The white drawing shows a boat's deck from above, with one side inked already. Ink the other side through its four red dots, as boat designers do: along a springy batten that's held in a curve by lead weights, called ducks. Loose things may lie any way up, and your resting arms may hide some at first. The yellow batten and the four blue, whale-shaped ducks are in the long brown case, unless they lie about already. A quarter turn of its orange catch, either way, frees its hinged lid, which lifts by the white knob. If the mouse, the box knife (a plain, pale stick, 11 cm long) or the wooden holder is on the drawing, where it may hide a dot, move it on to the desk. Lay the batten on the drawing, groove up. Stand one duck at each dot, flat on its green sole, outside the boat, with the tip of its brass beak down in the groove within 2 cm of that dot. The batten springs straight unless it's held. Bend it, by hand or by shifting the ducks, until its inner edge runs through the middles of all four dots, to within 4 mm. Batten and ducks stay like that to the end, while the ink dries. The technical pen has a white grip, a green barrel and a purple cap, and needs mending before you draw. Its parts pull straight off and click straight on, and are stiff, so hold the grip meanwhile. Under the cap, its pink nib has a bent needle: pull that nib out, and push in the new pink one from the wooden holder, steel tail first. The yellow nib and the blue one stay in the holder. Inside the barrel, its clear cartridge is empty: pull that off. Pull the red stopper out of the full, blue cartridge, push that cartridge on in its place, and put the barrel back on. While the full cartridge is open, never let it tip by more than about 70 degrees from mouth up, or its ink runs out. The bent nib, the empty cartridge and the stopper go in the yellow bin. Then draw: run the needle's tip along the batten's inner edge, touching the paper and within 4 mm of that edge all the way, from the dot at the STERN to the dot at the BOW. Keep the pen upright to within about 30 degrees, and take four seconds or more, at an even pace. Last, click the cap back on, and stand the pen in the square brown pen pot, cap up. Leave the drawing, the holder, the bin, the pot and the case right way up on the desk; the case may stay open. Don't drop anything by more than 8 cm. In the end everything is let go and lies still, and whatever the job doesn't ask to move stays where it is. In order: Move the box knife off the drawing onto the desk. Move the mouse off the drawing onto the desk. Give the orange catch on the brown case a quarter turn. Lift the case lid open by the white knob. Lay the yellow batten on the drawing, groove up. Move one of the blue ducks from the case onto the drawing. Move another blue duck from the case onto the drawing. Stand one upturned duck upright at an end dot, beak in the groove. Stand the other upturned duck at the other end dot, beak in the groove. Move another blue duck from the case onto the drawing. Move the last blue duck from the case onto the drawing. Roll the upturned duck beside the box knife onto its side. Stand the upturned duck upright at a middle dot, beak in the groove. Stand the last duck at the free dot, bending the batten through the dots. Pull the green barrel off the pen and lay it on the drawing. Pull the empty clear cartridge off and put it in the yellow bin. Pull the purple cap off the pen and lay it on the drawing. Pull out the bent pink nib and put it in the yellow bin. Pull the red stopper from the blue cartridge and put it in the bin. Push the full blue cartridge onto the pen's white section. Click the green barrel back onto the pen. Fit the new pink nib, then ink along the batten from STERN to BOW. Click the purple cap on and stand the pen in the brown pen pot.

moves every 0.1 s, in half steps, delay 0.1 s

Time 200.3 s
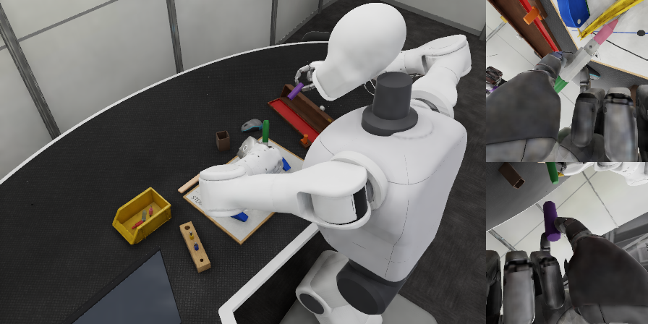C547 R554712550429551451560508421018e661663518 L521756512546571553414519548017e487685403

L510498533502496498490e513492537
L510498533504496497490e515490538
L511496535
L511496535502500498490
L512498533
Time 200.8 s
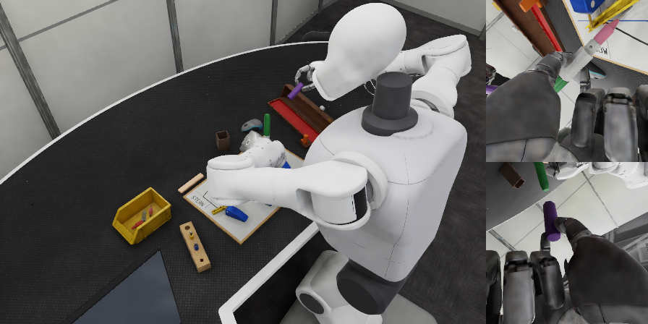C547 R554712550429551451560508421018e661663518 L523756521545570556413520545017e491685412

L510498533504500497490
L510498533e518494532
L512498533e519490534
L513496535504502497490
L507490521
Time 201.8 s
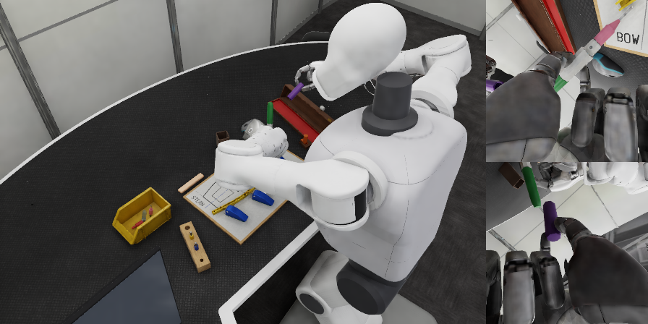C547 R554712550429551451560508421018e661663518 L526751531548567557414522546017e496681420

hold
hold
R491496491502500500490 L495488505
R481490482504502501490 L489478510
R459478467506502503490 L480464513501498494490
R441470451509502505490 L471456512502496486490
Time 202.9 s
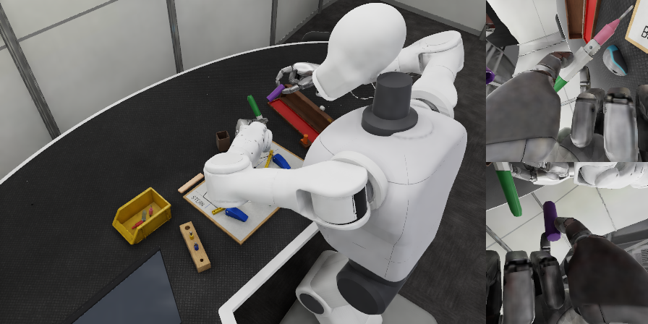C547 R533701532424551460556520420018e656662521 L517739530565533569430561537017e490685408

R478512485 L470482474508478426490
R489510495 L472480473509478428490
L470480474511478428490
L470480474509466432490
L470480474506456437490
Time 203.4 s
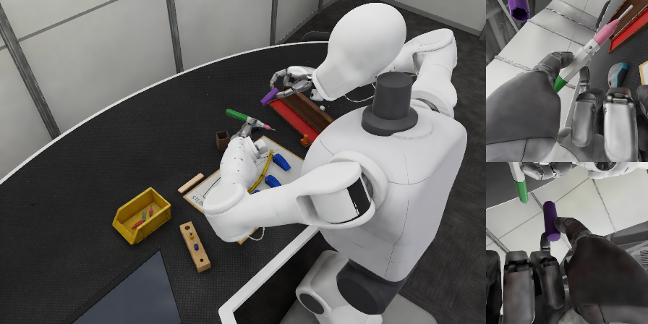C547 R529702529424551460556522420018e652661523 L509733523552482583479592533017e492698394

L472480473504456437490
L472480473504456437490
L473482475504458443490
L475484477503462447490
L481486480502470455490
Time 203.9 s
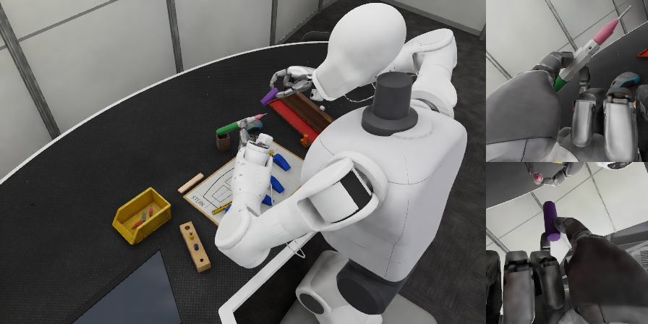C547 R529702529424551460556522420018e652661523 L501727516497463593520591537017e500710383

L486490484503476465490
L490492489503482477490
L495494495500488486490
L496496499501494492490
hold
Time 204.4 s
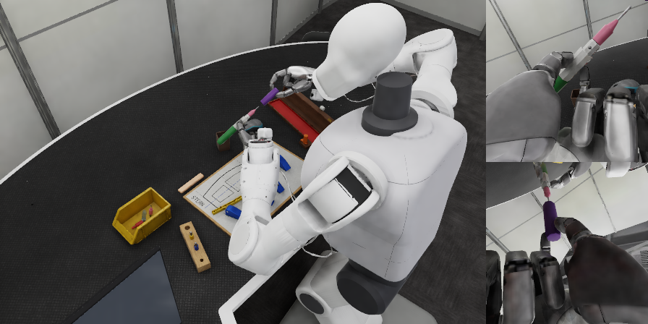C547 R529702529424551460556522420018e652661523 L498725513471465589535583544017e507716381

Le492494499
Le492494501
hold
hold
hold
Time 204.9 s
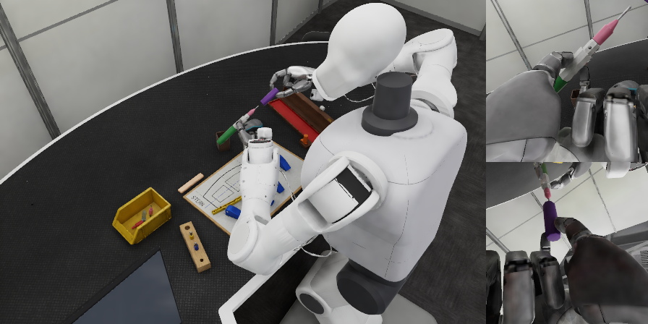C547 R529702529424551460556522420018e652661523 L497724513471465589535583544017e506716381

hold
hold
hold
R496500499504496501490
R491502495508494503490
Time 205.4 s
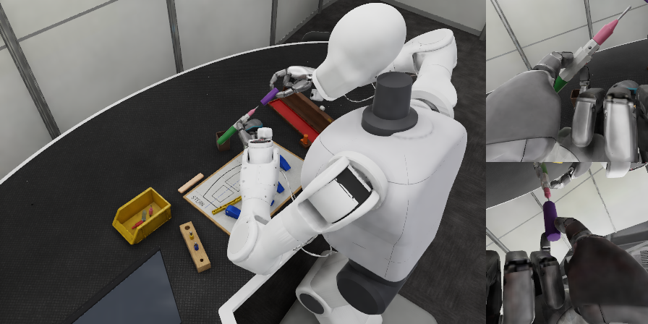C547 R529702529424551460557522421018e651661523 L498725513471465589535583544017e506716381

R489502493510494503490
R489502493512494502490
R489504491508494503490
R489506491504496501490
R485510492
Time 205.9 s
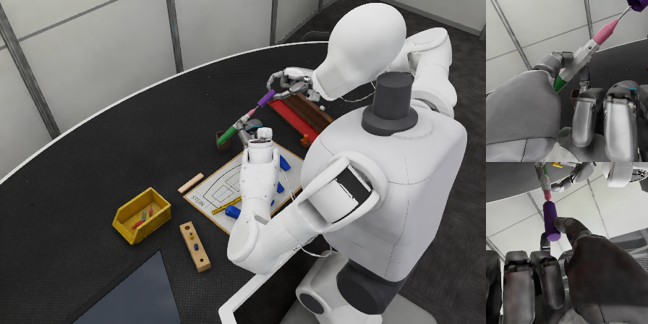C547 R526703527425553461560530426018e647661524 L497725513471465589535583544017e506716381

R483514490
R474520485
R465524480
R472520484
R480514489
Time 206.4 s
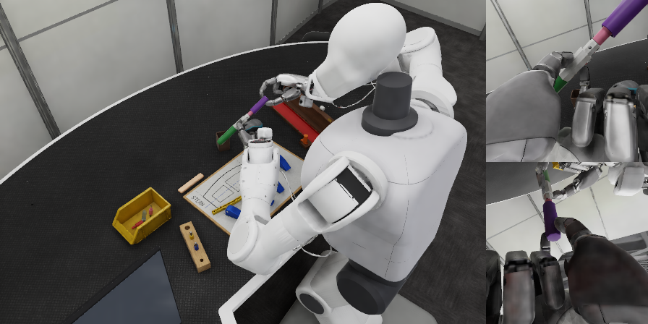C547 R519708524425553461560530426018e640663526 L497725513471465589535583544017e506716381

R485510492
R489508493
R491506495494506497490
R491506495487512494490
R491506495506496503490
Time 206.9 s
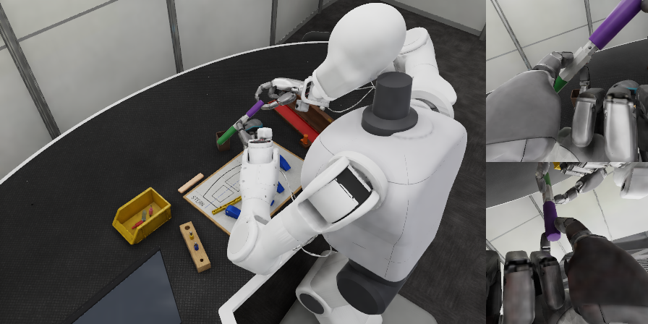C547 R515711522424553462558527423018e636664527 L497725513471465589535583544017e506716381

R491506495528478514490
R493506495506494503490
R493506495481514490490
R496504497494504497490
R496502499513490506490
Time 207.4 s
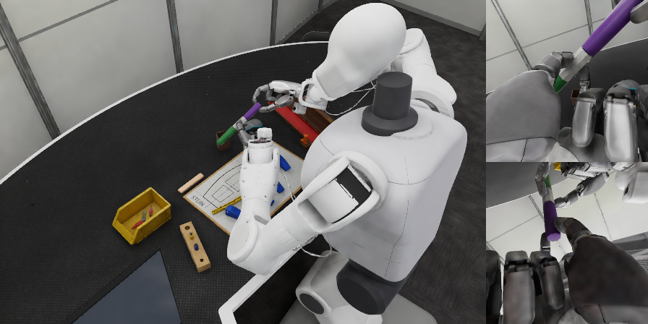C547 R513712521424553461559529425018e633664528 L497725513471465589535583544017e506716381

R498502498506496503490
R500502498494504497490
R500500500496502497490
hold
hold
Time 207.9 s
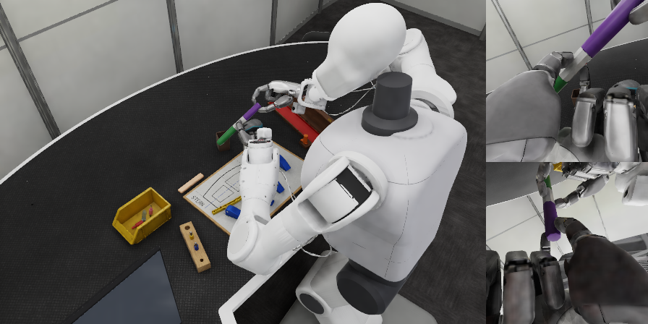C547 R513713521425553461560531426018e633665528 L497725513470465589535583544017e506716381

hold
L502500500500502500528
L502500500500502500528
L500500500500500500520
L496502499
hold
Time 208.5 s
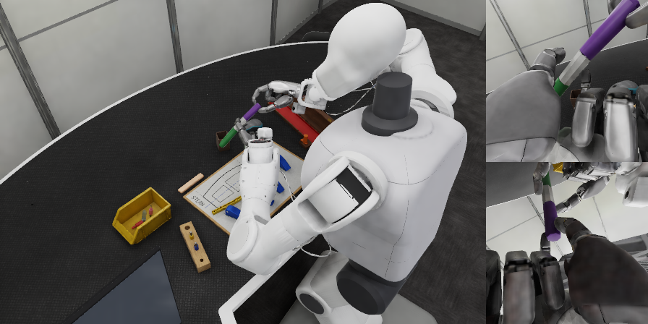C547 R513713521425553461560531426018e633665528 L498724513471465589536582544039e506716380

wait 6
L505504489
L507510477
L512518456
L520524439
R490498503503500494490 L520526437
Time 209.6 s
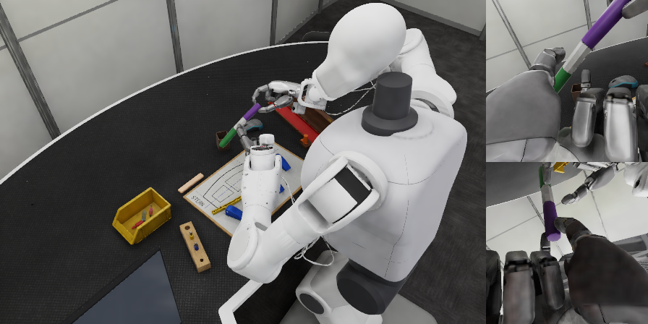C547 R513713521425553461560531426018e632664528 L500727506471465589535583544039e506716374

R483496506506500487490 L518524441
R465492513515500474490 L513518458
R448488521521500463490 L508512473
R431482525530500450490 L504504487
R417480531534500439490
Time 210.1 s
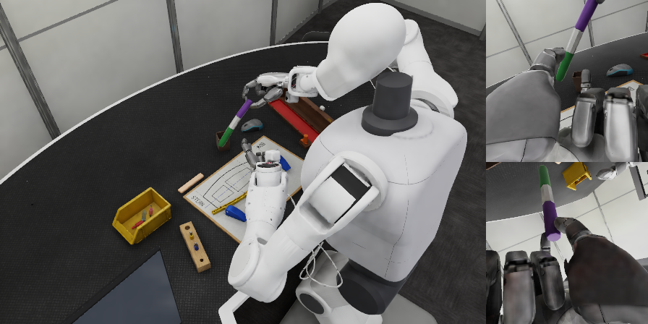C547 R503711525441575470567525430018e623656527 L503732494471465589535583544039e507715363

R417476529532498441490
R425482524531498443490
R440486518526500454490
R451488511520500465490
R467494508513500476490
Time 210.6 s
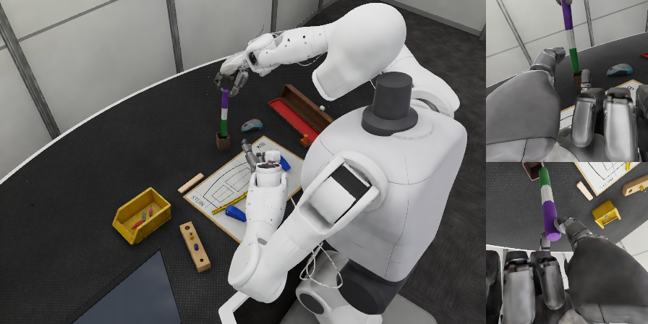C547 R483706533487599496575507435018e593642518 L503732494471465589535583544039e507714363

R478498503508498485490
R490500503503498492490
hold
hold
hold
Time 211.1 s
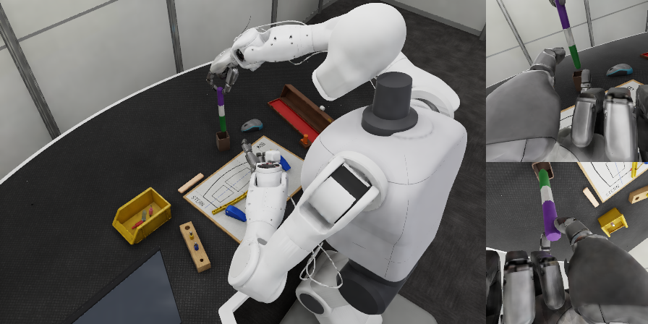C547 R479705534496600500576503436018e583642513 L503732494471465589535583544039e507714363

hold
R500512502498498502490
R503524504497496504490
R503540504
R500552502499498504490
R500562502
R502568502
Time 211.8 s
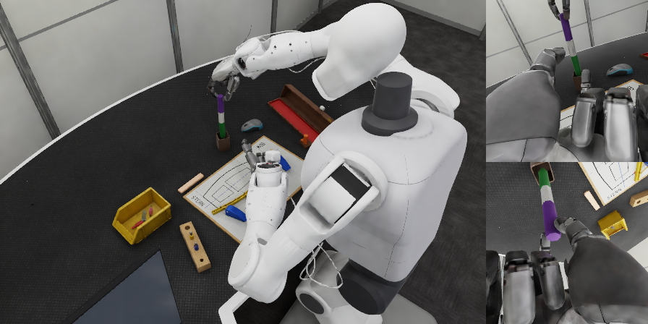C547 R479715534493600499578504437018e583647514 L503732494471465589535583544039e507714363

R500552500
R500536500
R500524500
R500516498
R500506500500500500540
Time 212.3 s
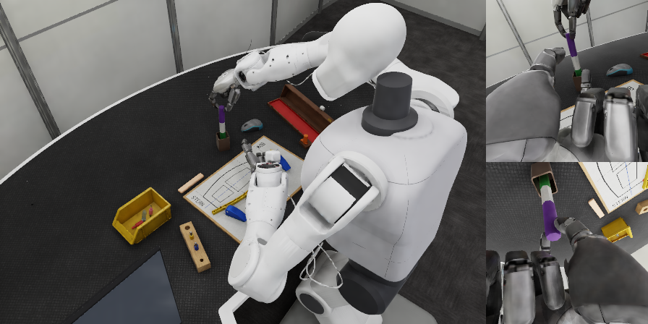C547 R480726534493600498578504437018e582653514 L503732494471465589535583544039e507714363

R500502500500500500540
R500502500500500500540
R500500500500500500519
R500500500500500500510
hold
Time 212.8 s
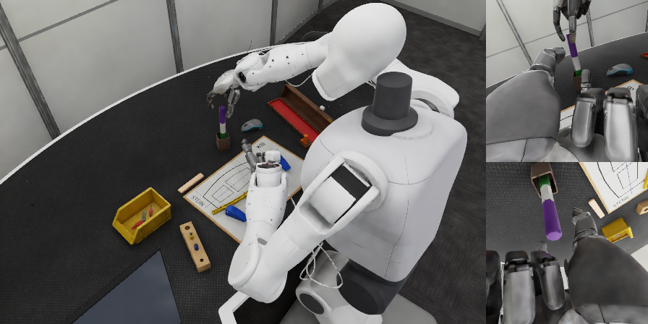C547 R479727534493600498578504437066e582653514 L503732494471465589535583544039e507714363

hold
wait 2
R500488500
R500474500
R504456499
R507444495
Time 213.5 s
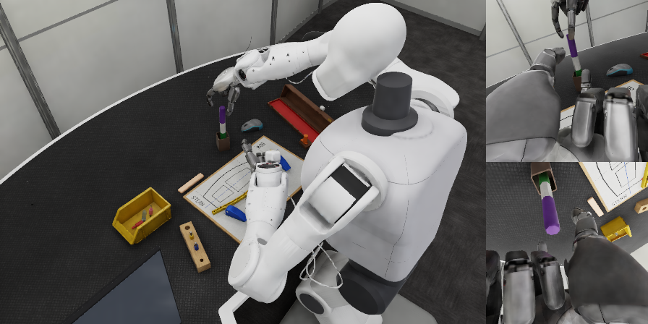C547 R480723534493600499578504438067e583651515 L503732494471465589535583544039e507714363

R526448480
R544458466
R550466465
R550474465
R535482477
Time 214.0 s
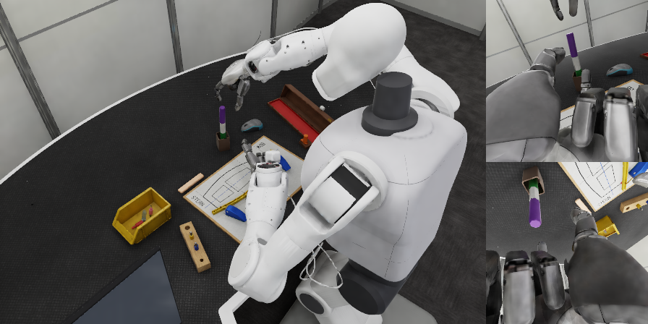C547 R489712526493600499578504438067e593641518 L503732494471465589535583544039e507714363

R520488487
R509494493
hold
hold
hold
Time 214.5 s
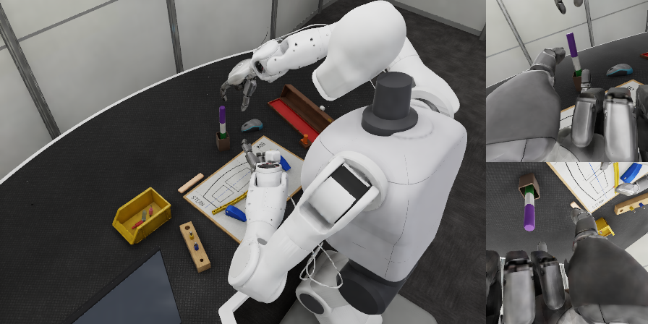C547 R493710523493600499578504438067e598638519 L503732494471465589535583544039e507714363

hold
hold
hold
hold
hold
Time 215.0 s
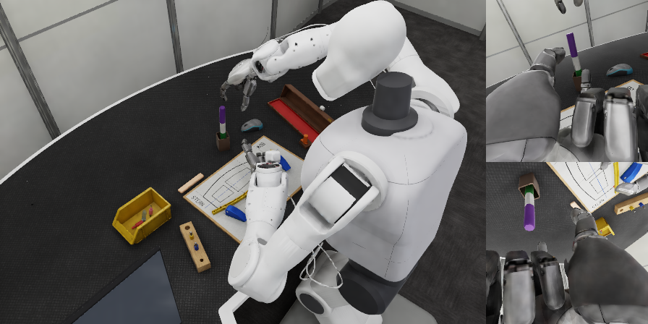C547 R493710523493600498578504437067e598638519 L503732494471465589535583544039e507714363

hold
hold
hold
hold
hold
